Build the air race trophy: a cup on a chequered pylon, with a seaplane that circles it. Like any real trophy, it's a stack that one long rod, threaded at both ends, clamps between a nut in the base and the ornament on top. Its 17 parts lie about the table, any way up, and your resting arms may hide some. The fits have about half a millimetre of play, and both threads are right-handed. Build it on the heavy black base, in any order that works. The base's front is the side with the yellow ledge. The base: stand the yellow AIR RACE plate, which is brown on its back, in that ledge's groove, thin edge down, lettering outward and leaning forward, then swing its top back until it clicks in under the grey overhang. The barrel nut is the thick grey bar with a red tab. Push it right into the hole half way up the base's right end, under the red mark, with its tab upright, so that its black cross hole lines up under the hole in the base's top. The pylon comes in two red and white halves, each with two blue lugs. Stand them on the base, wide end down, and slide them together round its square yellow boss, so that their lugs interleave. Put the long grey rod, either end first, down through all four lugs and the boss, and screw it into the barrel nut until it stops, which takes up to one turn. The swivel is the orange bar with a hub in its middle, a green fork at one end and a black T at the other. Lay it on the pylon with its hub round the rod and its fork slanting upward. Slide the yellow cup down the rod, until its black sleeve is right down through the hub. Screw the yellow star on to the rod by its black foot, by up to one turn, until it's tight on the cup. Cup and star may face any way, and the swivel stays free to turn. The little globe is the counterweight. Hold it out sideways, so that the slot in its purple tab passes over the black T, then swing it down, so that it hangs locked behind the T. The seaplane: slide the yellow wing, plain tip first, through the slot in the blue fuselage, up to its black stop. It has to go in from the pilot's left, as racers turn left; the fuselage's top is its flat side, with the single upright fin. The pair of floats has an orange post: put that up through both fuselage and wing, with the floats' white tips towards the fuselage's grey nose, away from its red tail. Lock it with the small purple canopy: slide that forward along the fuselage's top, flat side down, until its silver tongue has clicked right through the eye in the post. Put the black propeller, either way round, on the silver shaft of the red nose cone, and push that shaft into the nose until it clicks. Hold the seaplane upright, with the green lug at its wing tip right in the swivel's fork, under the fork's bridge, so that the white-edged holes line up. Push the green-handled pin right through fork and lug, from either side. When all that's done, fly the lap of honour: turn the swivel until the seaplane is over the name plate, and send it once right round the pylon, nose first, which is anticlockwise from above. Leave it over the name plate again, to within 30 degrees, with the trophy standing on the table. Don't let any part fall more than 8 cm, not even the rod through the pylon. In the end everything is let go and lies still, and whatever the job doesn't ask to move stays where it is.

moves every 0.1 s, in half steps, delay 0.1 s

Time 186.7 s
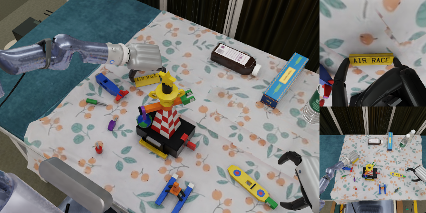C555 R566664317441576528508471595076e536619215 L493704421509596475597498525079e407628365

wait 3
L499478498
L499454498
L474444505501488504490
L470468506501486504490
L457474504506484508490
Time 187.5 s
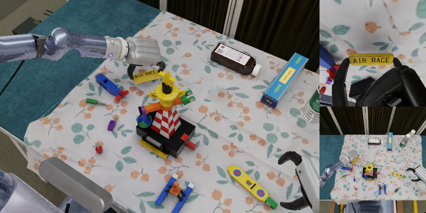C555 R566664317441576528508471595076e536619215 L490696420509596473595500530079e402617372

L471480496499484506490
L441474501501470509490
L413476488494450509490
L395472486495440511490
L396472488497438509490
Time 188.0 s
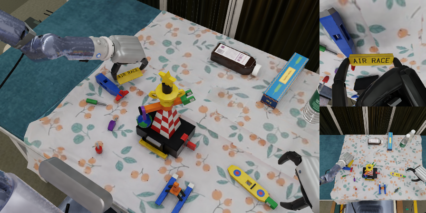C555 R566664317441576528508471595076e536619215 L474691416512595471580508560079e405594379

L400478483497438507490
L398484481499438506490
L397500480502438503490
L399512478504440502490
L400520476506440501490
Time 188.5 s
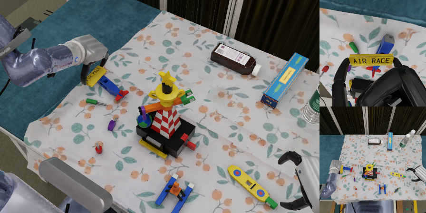C555 R566664317441576528508471595077e536619215 L448689411523595480537510592079e408590379

L398520477508440502490
L400524476513442501490e496576491
L401526475514444503490e493582486
L436540483509464503490
L471550493504484502490
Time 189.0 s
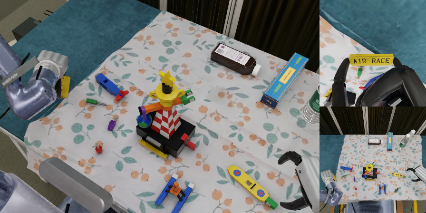C555 R566664317441576528508471595077e536619215 L425696406527596502491501600079e408604377

L495532496
L498510497
L501500502
hold
hold
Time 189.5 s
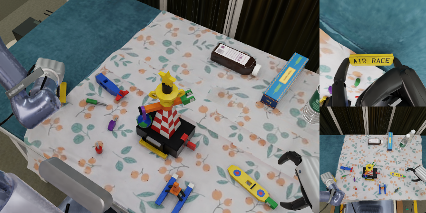C555 R566664317441576528508471595077e536619215 L424700406527596503489500599079e409610376

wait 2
L499506498
L499512498500502500490
L496516498
L496512498500502500490
L497508499
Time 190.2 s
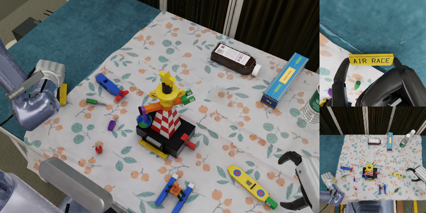C555 R566664317441576528508471595077e536619215 L424703406527596502490500600079e409611375

L498506501
L499508498
L500500500
L500500500500500500490
hold
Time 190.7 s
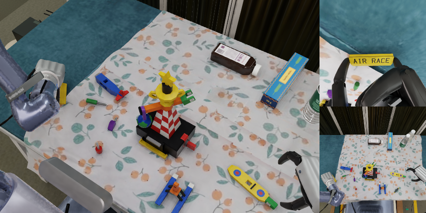C555 R566664317441576528508471595077e536619215 L424703406527596503490500600079e409611375

hold
hold
hold
L500500500500500500525
L500500500500500500525
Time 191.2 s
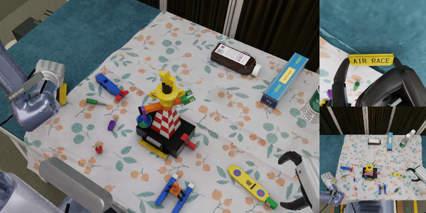C555 R566664317441576528508471595077e536619215 L424703406527596503490500600079e409611375

L500500500500500500520
L500500500500500500506
hold
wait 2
L496486501
L493472500
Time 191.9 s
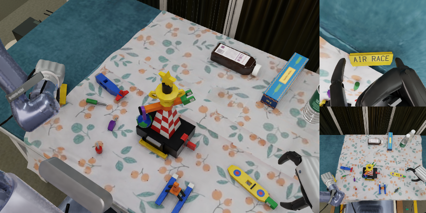C555 R566664317441576528508471595077e536619215 L424702406527596502491500600092e408610375

L489460502
L489460502
L487480502504502478500
L485500503508504454500
L471514500504506449500
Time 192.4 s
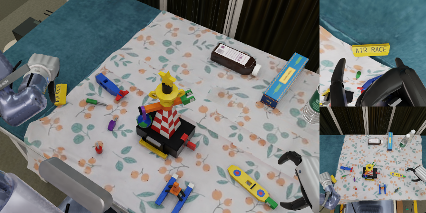C555 R566664317441576528508471595077e536619215 L422697406543590505491498600092e399606376

L477514501502506448500
L478514500500506450500
L478514500500508450500
L475514502496508450500
L474516501494508451500
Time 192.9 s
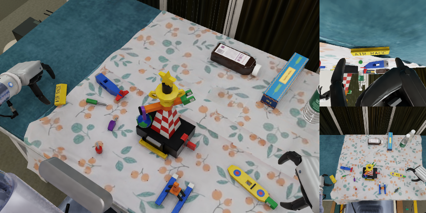C555 R566664317441576528508471595077e536619215 L418700407581558502495502600092e377607371

L480510499497506473500
L489508495
hold
hold
hold
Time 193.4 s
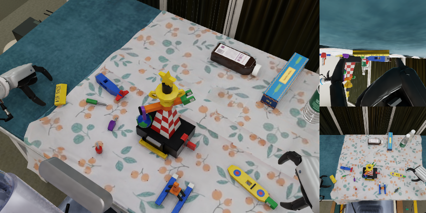C555 R566664317441576528508471595077e536619215 L416701407587549499498504600092e370607368

hold
L513504501497502499500
L521508503
L521508503
L517508503497500499500
L514506503
L516504502497502499500
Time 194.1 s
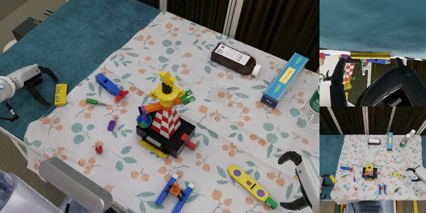C555 R566664317441576528508471595077e536619215 L420703407588548498499507600092e372608368

L514506500
L511504502
L510504501
L510504501
L507504500500500500490
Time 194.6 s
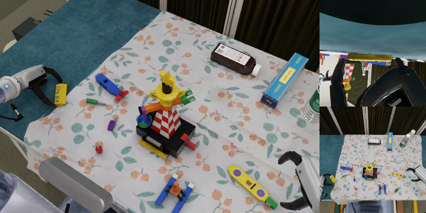C555 R566664317441576528508471595077e536619215 L423704407588548496500508600092e373609369

L502502503500500500490
L499500503500500500493
hold
L500500500500500500460
L500500500500500500460
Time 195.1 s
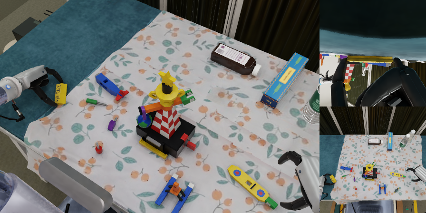C555 R566664317441576528508471595077e536619215 L423705407588548496500508600080e374609369

L500500500500500500460
L500500500500500500460
L500500500500500500460
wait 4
L500474500
L500450500
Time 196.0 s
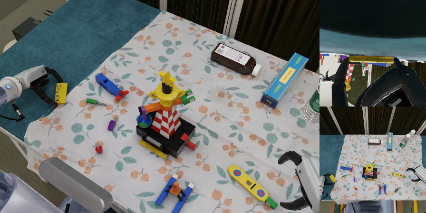C555 R566664317441576528508471595077e536619215 L423704407588548495500509600080e373607370

L499442498504518507490
L499450491507536514490
L499466484512550521490
L501474480513556523490
L500478478516558521490
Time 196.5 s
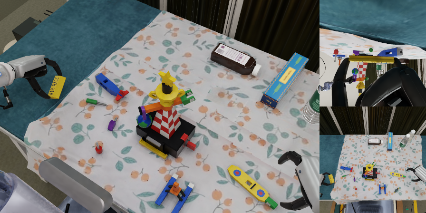C555 R566664317441576528508471595077e536619215 L423693404576559473530504595080e372594372

L499476481519558518490
L498480479522558519490
L499478481526558517490
L501476480528556513490
L501476480531556511490
